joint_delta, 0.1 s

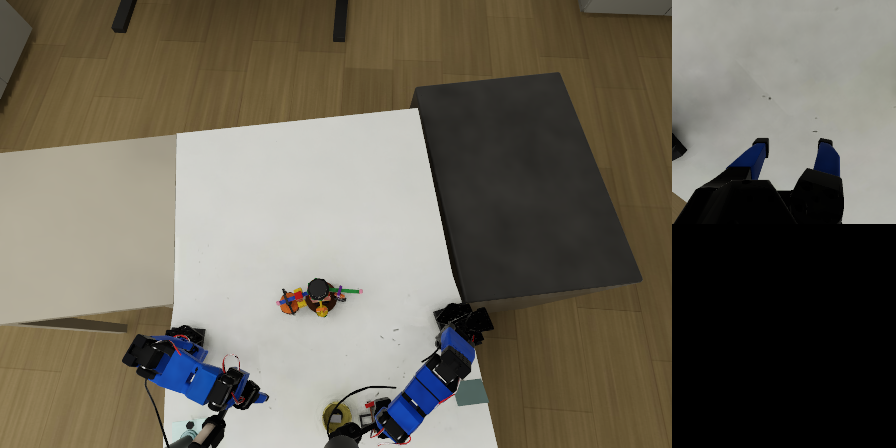R joints -29 31 -13 72 59, -169 -121 28, -1 2 -100, 99 12 -1, 13. L joints 21 -15 17 85 -4, -85 148 93, -2 -3 -100, -58 -82 4, 45. Camera -25 -43 894, 33 -1 -94, -8 -100 -1

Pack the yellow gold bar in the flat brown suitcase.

R500504498499499487 L500500500500500501
